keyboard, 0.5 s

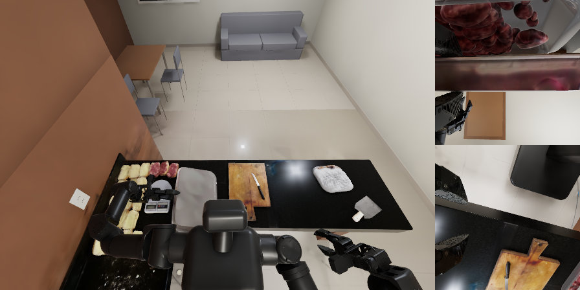R 457 957 158, -29 87 39, -24 -46 85, 49. L -265 1025 418, 99 16 2, 16 -99 0, 47. Camera 1180, -2 79 62, 100 3 0

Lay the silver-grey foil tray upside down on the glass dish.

L> a2 f34 w1 x43
